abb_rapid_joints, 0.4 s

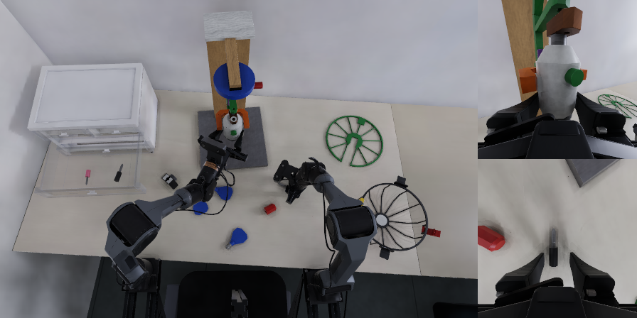R joints 6 109 -58 9 38 -60, 324 -206 21, 7 10 -99, 91 -42 2, 46. L joints -43 106 -52 -24 -52 15, 433 26 239, 93 -36 -1, -36 -93 1, 58. Camera -6 -3 1088, 37 0 -93, 6 -100 2
T_ROB_R: MoveAbsJ [5.5,108.9,-57.6,9.4,38.4,-60.0], vmax, fine, tool0;
T_ROB_R: g_MoveTo 45.7;
T_ROB_L: MoveAbsJ [-43.3,106.4,-52.1,-23.8,-51.7,15.1], vmax, fine, tool0;
T_ROB_L: g_MoveTo 58.2;

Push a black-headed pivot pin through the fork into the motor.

T_ROB_R: MoveAbsJ [5.5,108.6,-55.9,10.4,38.0,-60.6], vmax, fine, tool0;
T_ROB_R: g_MoveTo 46.2;
T_ROB_L: g_MoveTo 16.6;
